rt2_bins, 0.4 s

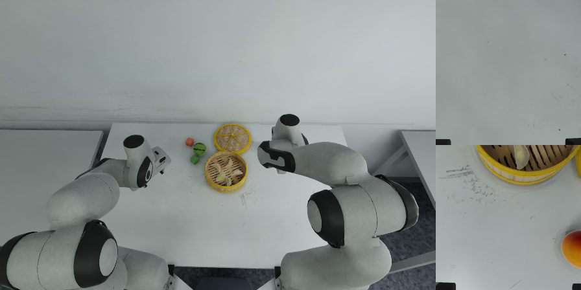R 479 -237 207, 2 -2 -100, 100 2 2, 78. L 372 313 212, 0 0 -100, 72 -69 0, 78. Camera -115 1 1185, 56 3 -83, 2 -100 -2

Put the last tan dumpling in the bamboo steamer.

0 128 128 128 129 129 128 0 128 128 128 128 128 128 0
